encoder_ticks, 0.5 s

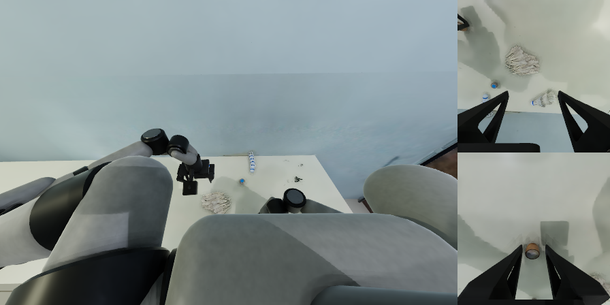R joints 8 56 -45 -136 -82 -50 -78, 218 -74 22, -3 0 -100, -24 97 1, 41. L joints -3 73 -7 -140 -23 -50 -92, 347 182 201, -3 -3 -100, -4 100 -2, 89. Torso joints 680. Base. Camera 63 58 655, 70 1 -71, 0 -100 -1
2134,2683,1535,500,1118,1480,1156,41,2011,2878,1968,450,1787,1484,1004,89,680,0,0,2048

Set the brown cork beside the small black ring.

2132,2674,1537,510,1096,1482,1170,23,2011,2878,1968,450,1787,1484,1004,89,680,0,0,2048
